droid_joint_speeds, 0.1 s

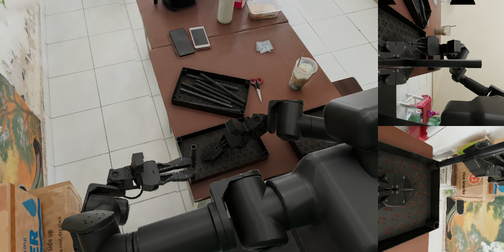R joints -30 -18 62 -107 -10 46 37, 314 202 21, -3 76 -65, 100 5 1, 0. L joints -4 87 -54 -89 65 -52 -70, 244 278 139, 0 -98 -21, -100 0 0, 15. Camera -78 385 987, 48 -14 -86, -29 -96 0

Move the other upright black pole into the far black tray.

[0.00, 0.01, 0.00, 0.01, 0.00, 0.00, 0.00, 1.00, -0.14, 0.16, 0.19, -0.24, -0.12, 0.17, 0.10, 1.00]
